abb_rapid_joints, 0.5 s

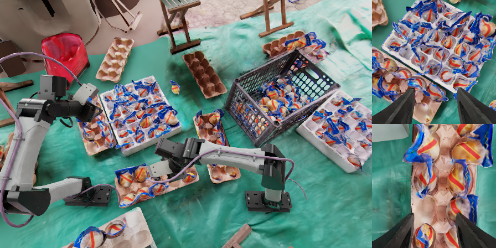R joints 76 112 95 -54 -13 -36, 70 47 148, -15 37 -92, 91 41 2, 46. L joints -2 69 79 -66 16 23, 284 341 292, 52 -30 -80, -50 -87 0, 46. Camera -132 -14 966, 47 -1 -88, 3 -100 2
T_ROB_R: MoveAbsJ [76.0,112.1,95.4,-53.7,-13.4,-36.2], vmax, fine, tool0;
T_ROB_R: g_MoveTo 46.3;
T_ROB_L: MoveAbsJ [-2.4,68.8,79.0,-66.5,16.2,22.6], vmax, fine, tool0;
T_ROB_L: g_MoveTo 46.2;

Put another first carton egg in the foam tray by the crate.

T_ROB_R: MoveAbsJ [77.2,118.2,102.6,-56.7,-16.9,-40.6], vmax, fine, tool0;
T_ROB_R: g_MoveTo 46.5;
T_ROB_L: g_MoveTo 47.1;
